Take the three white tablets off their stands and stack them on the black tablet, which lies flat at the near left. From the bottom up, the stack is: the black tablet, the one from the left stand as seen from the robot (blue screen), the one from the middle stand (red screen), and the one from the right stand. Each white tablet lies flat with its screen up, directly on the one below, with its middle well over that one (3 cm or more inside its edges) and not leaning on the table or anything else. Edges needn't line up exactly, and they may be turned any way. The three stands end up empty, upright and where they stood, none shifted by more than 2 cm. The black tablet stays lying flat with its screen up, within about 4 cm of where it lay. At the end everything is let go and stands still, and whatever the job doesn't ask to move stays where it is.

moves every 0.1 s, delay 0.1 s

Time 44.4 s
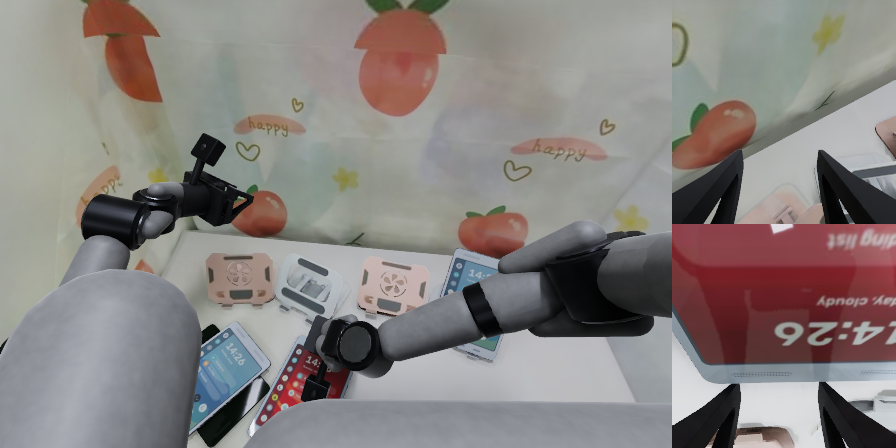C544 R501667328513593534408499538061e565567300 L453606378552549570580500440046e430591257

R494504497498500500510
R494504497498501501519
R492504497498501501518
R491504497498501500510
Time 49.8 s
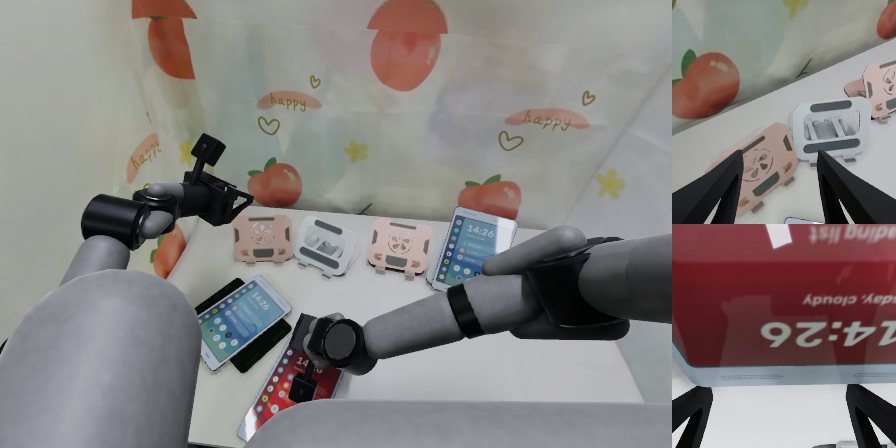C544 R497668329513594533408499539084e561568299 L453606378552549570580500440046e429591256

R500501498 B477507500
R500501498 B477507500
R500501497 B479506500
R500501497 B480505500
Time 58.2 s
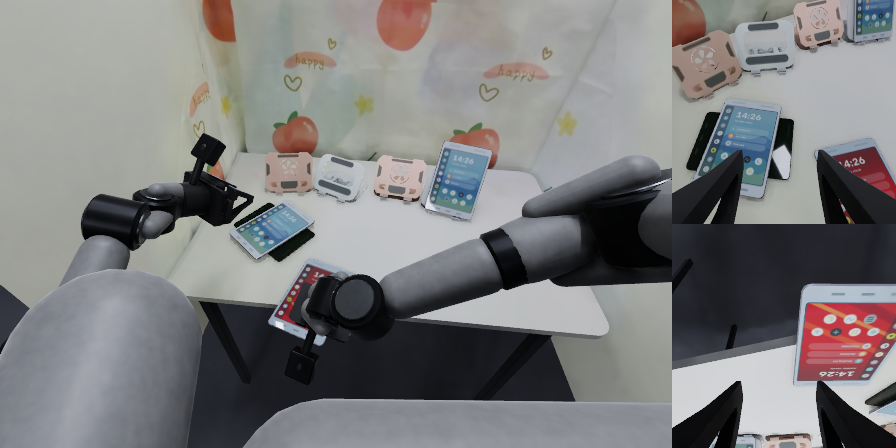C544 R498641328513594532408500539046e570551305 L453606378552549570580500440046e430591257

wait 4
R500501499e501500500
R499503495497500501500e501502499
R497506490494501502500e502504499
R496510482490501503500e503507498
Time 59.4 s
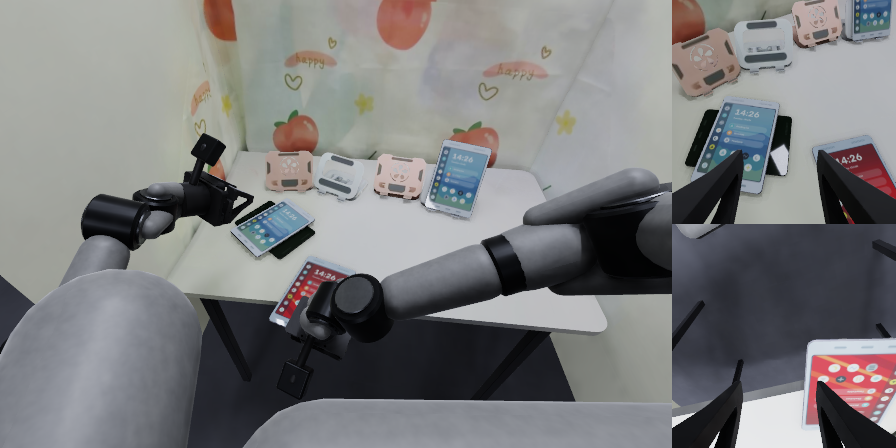C544 R494647316505599509409501542046e571556303 L453606378552549570580500440046e430591257

R484511455478504511500e507516494
R482508450476506513500e508518492
R478502450475507514500e508519491
R473495448474508516500e508520490
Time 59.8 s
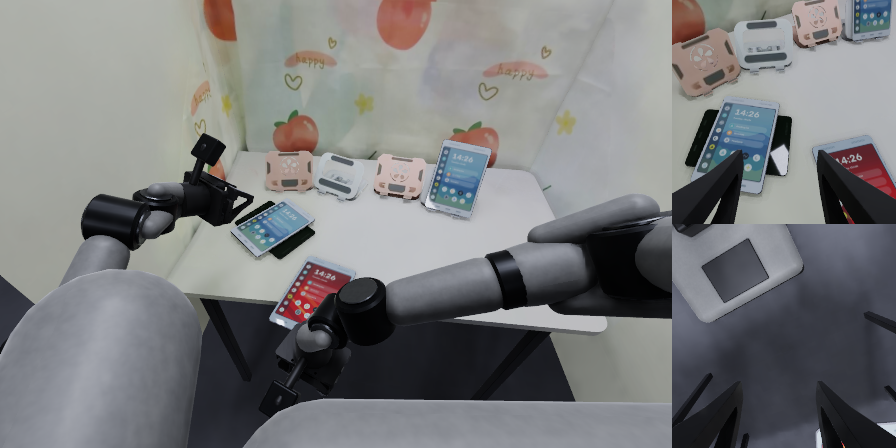C544 R487650298487597478413500549046e574562300 L453606378552549570580500440046e430591257

R469487450473510518500e508521489
R467479454471512519500e508521488
R465472460471514519500e508522487
R464465469471517520500e508522485
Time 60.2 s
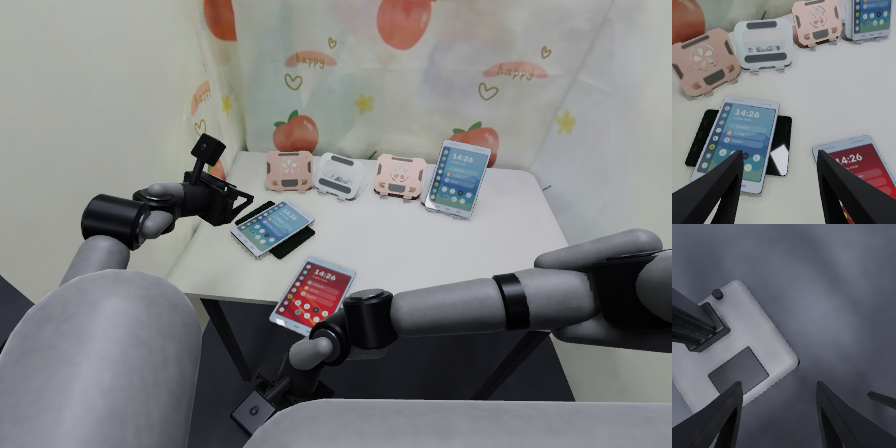C544 R473642280458574448423500563046e577570296 L453606378552549570580500440046e430591257

R464459478470519521500e508522484
R467455490470521521500e508522483
R470454503470523520500e508521481
R475455515469525519500e507521480
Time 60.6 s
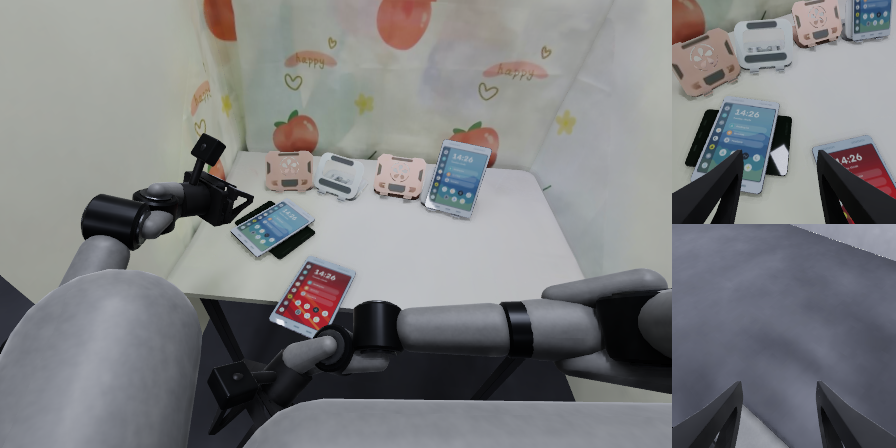C544 R457621277421526445446513583046e580579288 L453606378552549570580500440046e430591257

R481457528469527518500e507520480
R489464539469529516500e507519479
R497472548469530514500e507518478
R505482554469530512500e506517477
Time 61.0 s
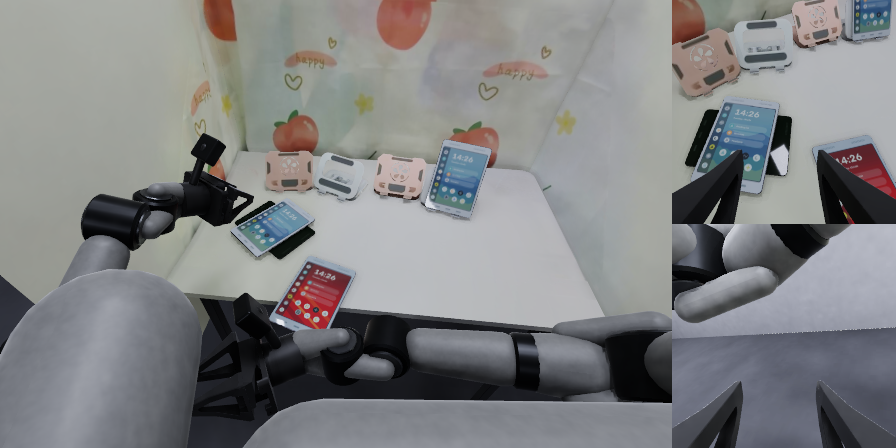C544 R453607291404491474473539588046e582586281 L453606378552549570580500440046e430591257

R514493558469530511500e506516477
R522504558469530509500e505515477
R528516556469529507500e505514477
R533526552470528506500e504512478
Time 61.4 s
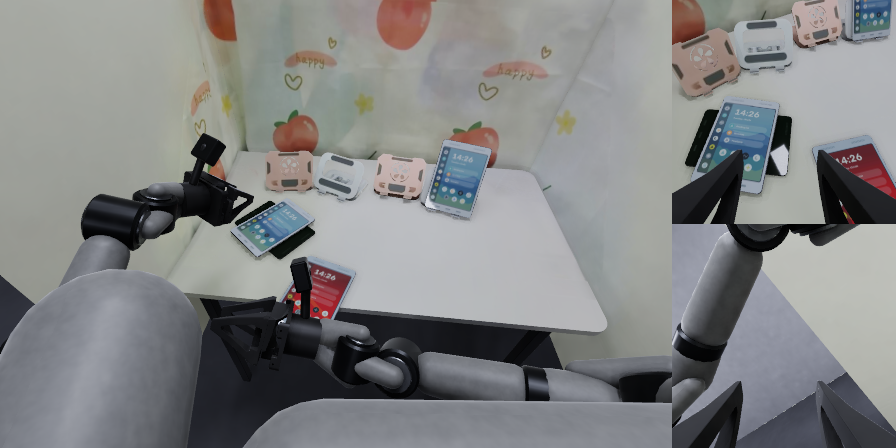C544 R460607316405477523500572569046e584592273 L453606378552549570580500440046e430591257

R537535546470527504500e504511479
R540542538471526503500e504510479
R542547529472524502500e504509479
R542550520473522501500e504507480
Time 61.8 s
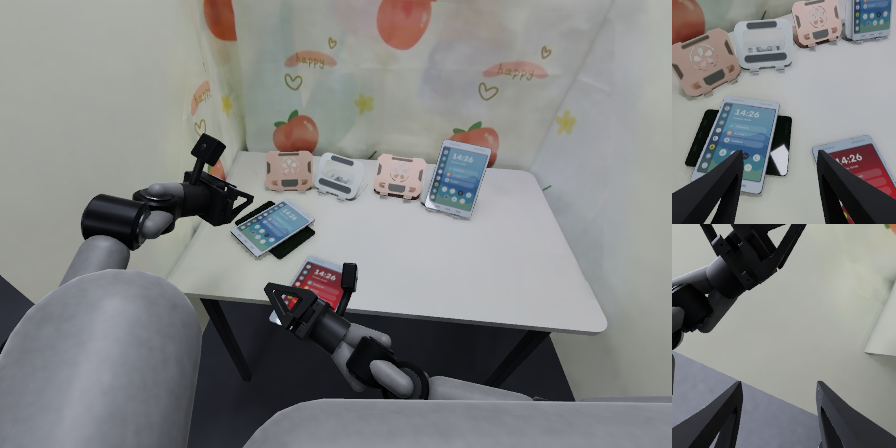C544 R476622333423490563514594532046e585595265 L453606378552549570580500440046e430591257

R541550513474520500500e503506482
R537547507477518500500e503505484
R534543502479516500500e502505485
R530540497481513500500e502504487
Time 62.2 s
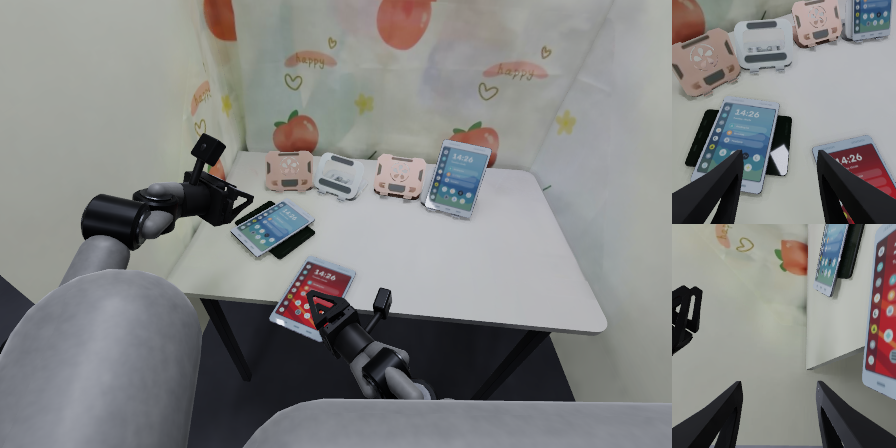C544 R492642337443516580517598492046e586598258 L453606378552549570580500440046e430591257

R526535495484511500500e502503489
R520528494487509500500e501502491
R515520495491507500500e500502494
R510513496494504500500e500501496
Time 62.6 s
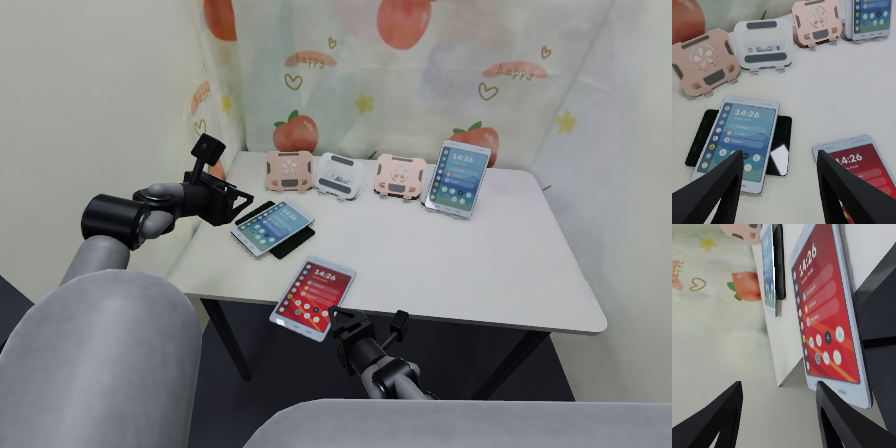C544 R499651335451528582515596477046e587599255 L453606378552549570580500440046e430591257

R505507498497502499500e500501498
R503503500
R502502500
R502502499
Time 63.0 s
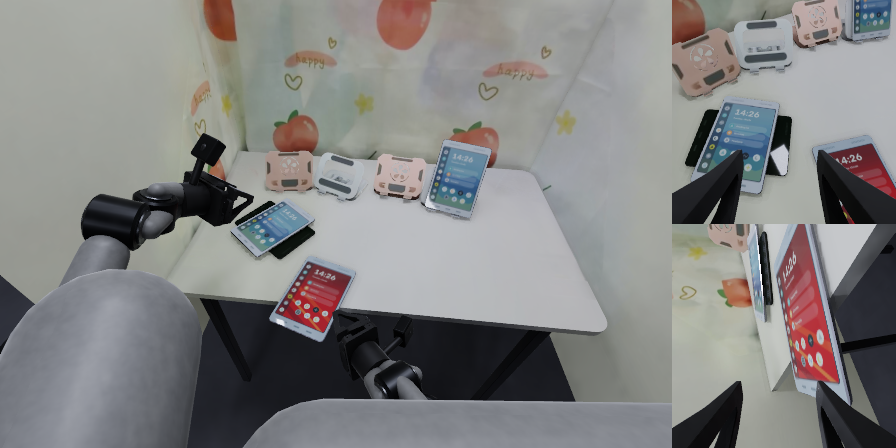C544 R500652335452530582516595474046e587599255 L453606378552549570580500440046e430591257

R502502500
R502502500
R501501499
R500508497503502502500
R498514495507502505500
R496525490511502507500
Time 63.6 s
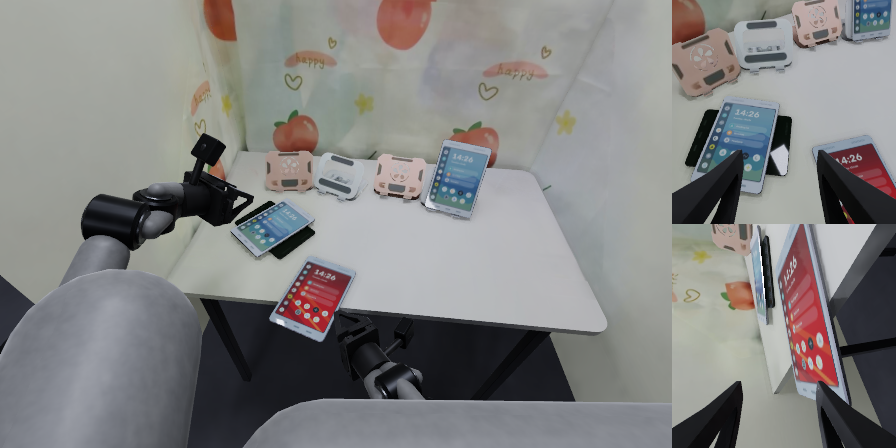C544 R501655335454525585512597479046e584601253 L453606378552549570580500440046e430591257

R492529488514502508500
R487529494514502508500
R482524503512502509500
R481509515508501506494
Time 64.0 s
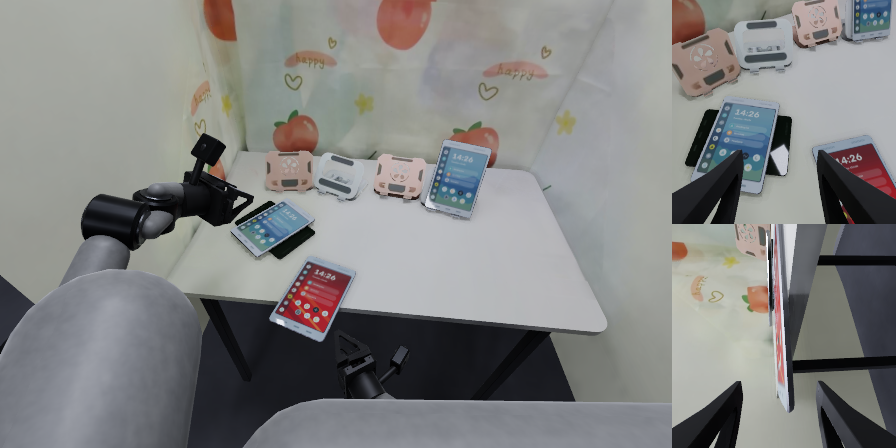C544 R498668332455504589502600496046e574606250 L453606378552549570580500440046e430591257

R483497521503500503494
R488492519
R492494517
R493500512
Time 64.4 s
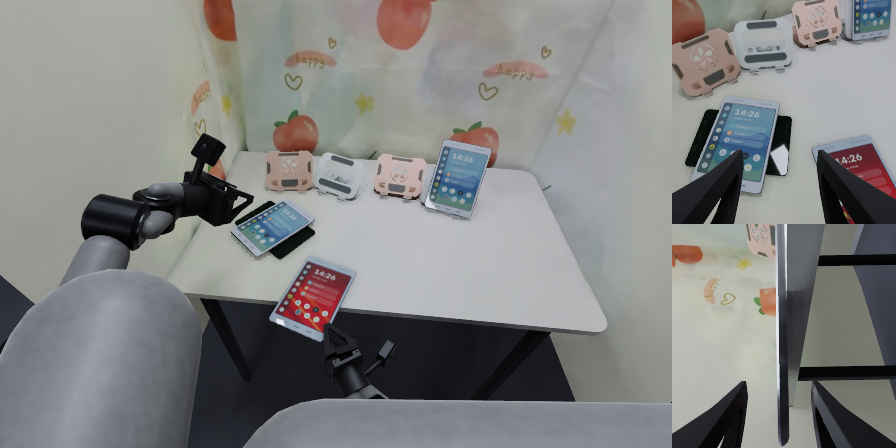C544 R493667339456500590499600500040e566607253 L453606378552549570580500440046e430591257

R494500510
R494497510
R494497510
R495499507
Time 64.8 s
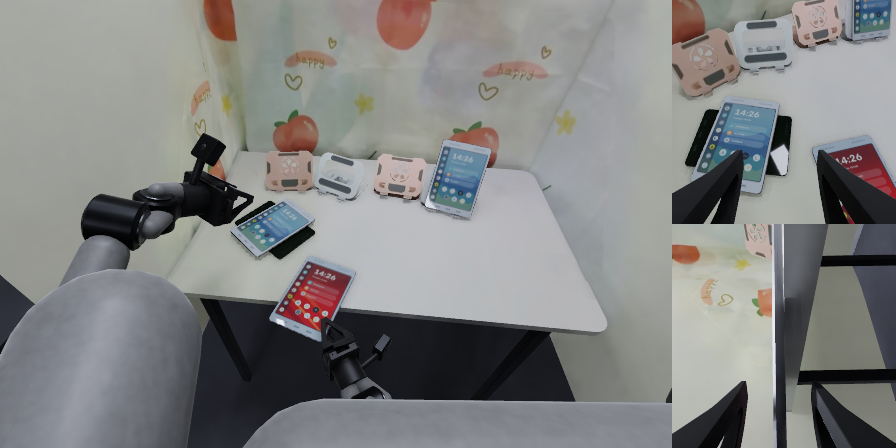C544 R492667342456500590499600499040e563607255 L453606378552549570580500440046e430591257

R496499507501499500492
R496498508501499500492
R496497508
R496497505501499500469
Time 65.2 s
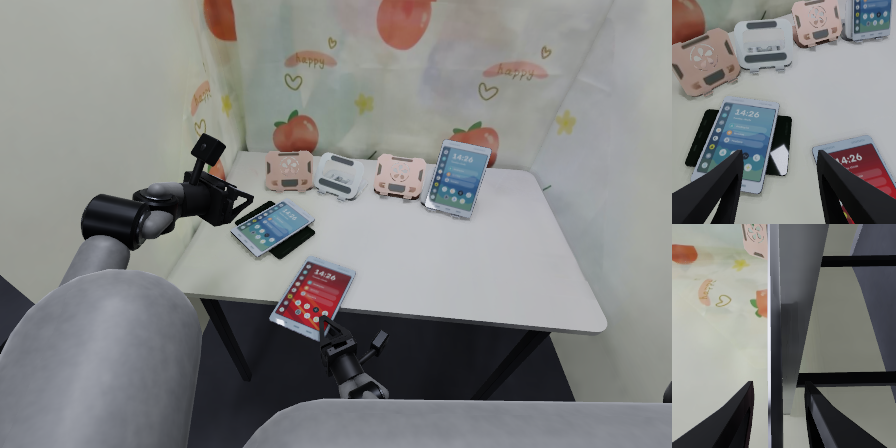C544 R491668344456500590500600499031e562607257 L453606378552549570580500440046e430591257

R498498502501499500469
R499500501501499500484
R499499501501499500494
R499500501500499500494
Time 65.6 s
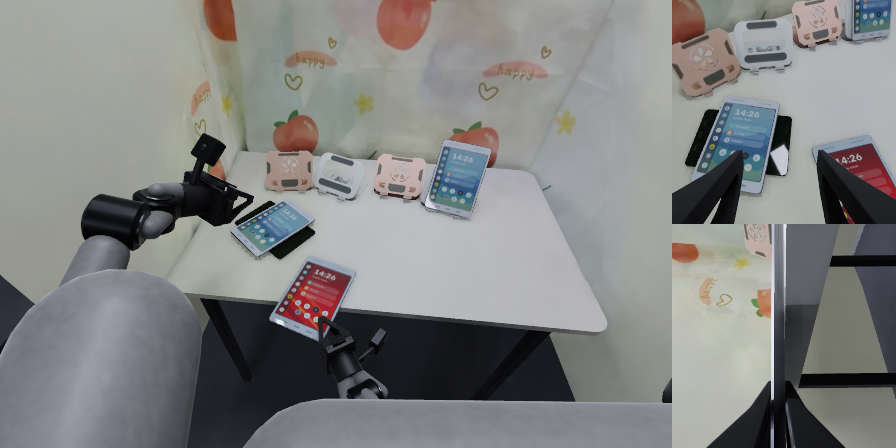C544 R491667345456500590500600500007e561607258 L453606378552549570580500440046e430591257

R499499501500500501494
hold
hold
hold
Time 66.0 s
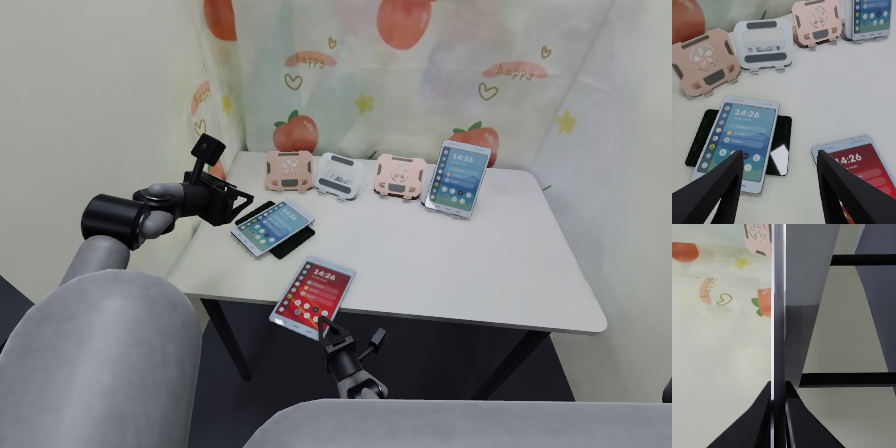C544 R490667345455500590500600500007e562607257 L453606378552549570580500440046e430591257

hold
R499493500
R499487500
R500470500
R501457500
R501449502
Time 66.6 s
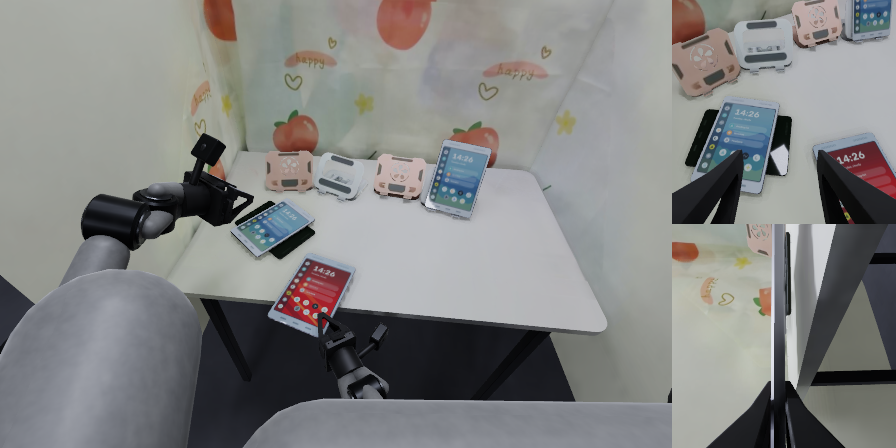C544 R490658344455501589499600498007e567606256 L453606378552549570580500440046e430591257

R503450502
R504450503
R503449502
R502467502
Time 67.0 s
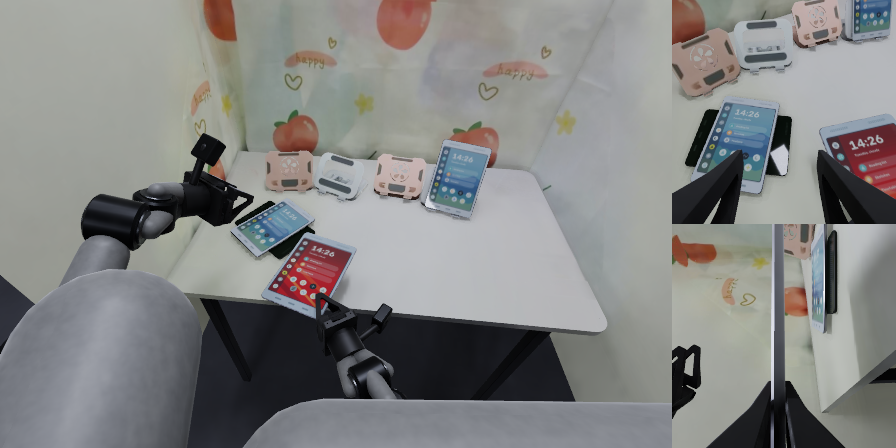C544 R490639344456502590499600497007e575604255 L453606378552549570580500440046e430591257

R502486503
R502498501
R502498501
R501496501
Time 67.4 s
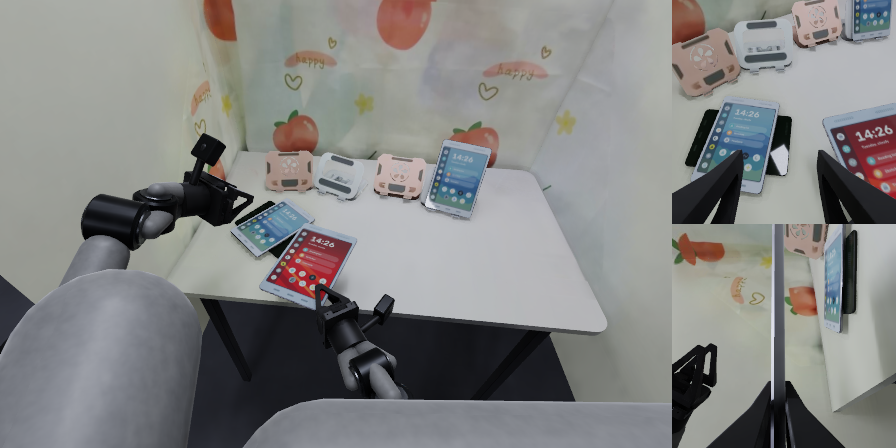C544 R490636344455502589499600498007e577603255 L453606378552549570580500440046e430591257

R501496501
R501496501
R500497501
R500498501
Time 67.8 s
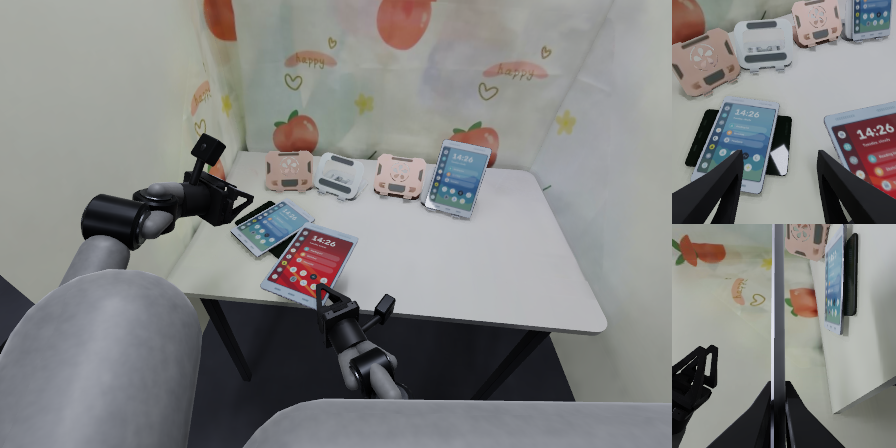C544 R491636345456501590500600499007e577603256 L453606378552549570580500440046e430591257

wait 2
R490497498500496500494e500499505
R466492490500485499494e500495516
R438490476499472498494e498490529
R423489460499463495494e496485539
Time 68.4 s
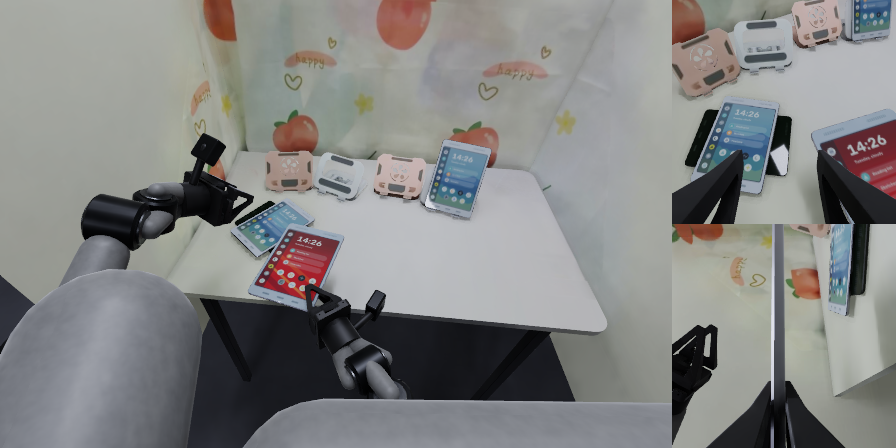C544 R478634339438502579502600499007e577600262 L453606378552549570580500440046e430591257

R426493446499458491494e495479545
R443503437500457486494e495475545
R465512438500461484494e495475539
R484517450501470485494e495478530
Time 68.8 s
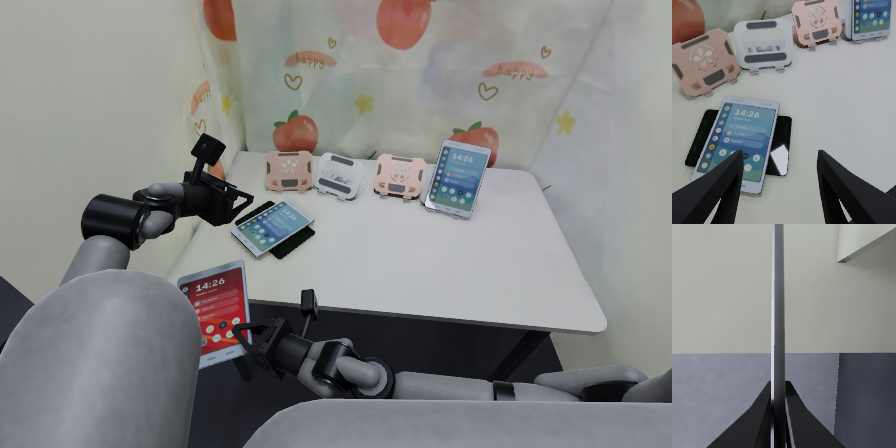C544 R452635310405519524521598506007e576592277 L453606378552549570580500440046e430591257

R496513471501482489494e496485519
R500506491499493495494e498494508
hold
hold
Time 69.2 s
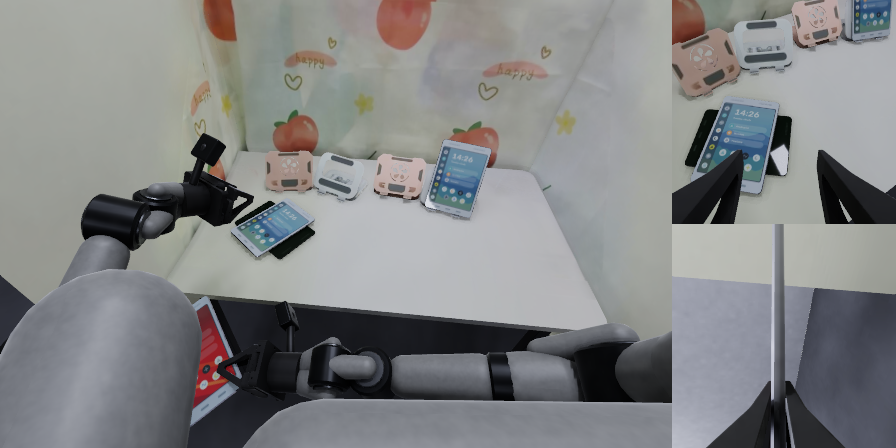C544 R452637305404525514527596510007e575588283 L453606378552549570580500440046e430591257

hold
hold
hold
hold
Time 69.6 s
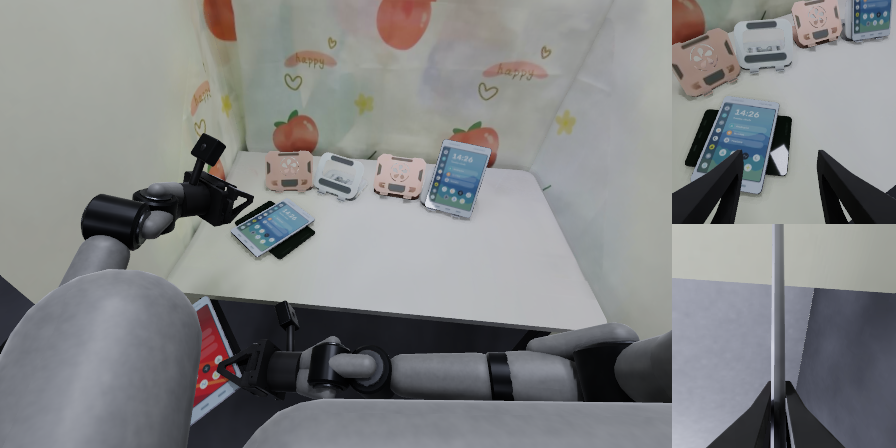C544 R452637305404525514527596509007e575588283 L453606378552549570580500440046e430591257

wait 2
B504499500
B509499500
B514498500
B518497500
